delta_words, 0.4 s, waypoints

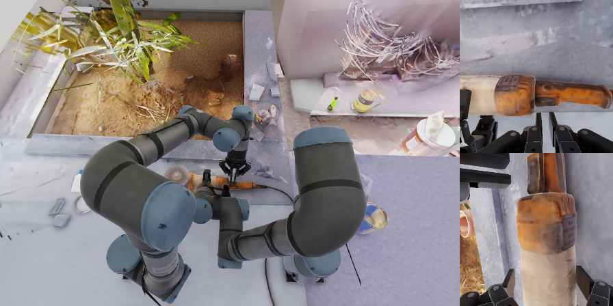R -84 985 405, -1 77 64, -8 64 -77, 78. L 28 934 404, -9 91 -41, 100 7 -7, 13. Camera 1026, 1 87 49, 100 -2 0

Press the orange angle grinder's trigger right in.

R down 2 near 1 tipaway 0 close 1 L left 10 up 28 away 12 tipaway 0 open 14
